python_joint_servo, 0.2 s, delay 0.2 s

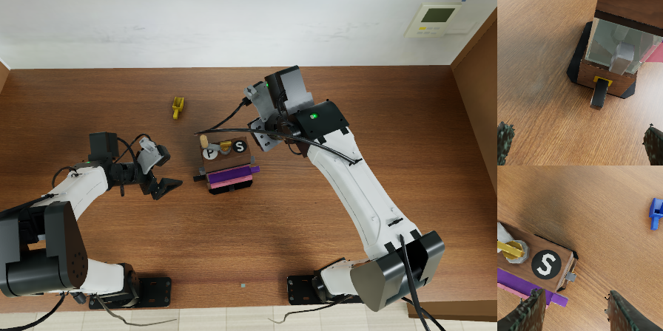R joints 23 84 85 -55 -6 -11, 339 -81 266, 48 32 -82, 59 -81 2, 42. L joints 7 89 43 -22 50 56, 309 160 97, 34 -73 -60, -87 -48 10, 90. Camera -46 -36 878, 43 -2 -90, -2 -100 2
right.servo_j([0.399, 1.467, 1.478, -0.965, -0.108, -0.191])
right.gripper.move(0.042)
left.servo_j([0.119, 1.546, 0.744, -0.386, 0.871, 0.970])
left.gripper.move(0.090)

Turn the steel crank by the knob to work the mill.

finish()
